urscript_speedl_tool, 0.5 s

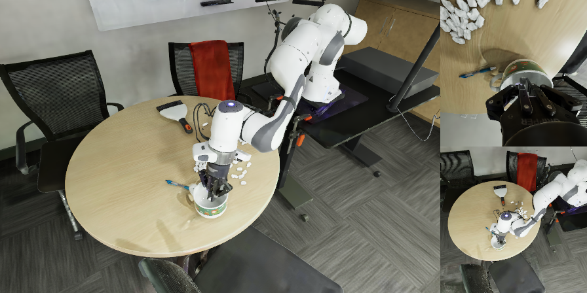R -23 713 488, -16 97 -20, 78 0 -62, 11. Camera 776, 1 69 72, 100 -1 0

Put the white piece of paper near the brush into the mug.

speedl(in_tool([0.000, 0.000, 0.020, 0.00, 0.00, 0.00]), a=5)
rq_move(255)
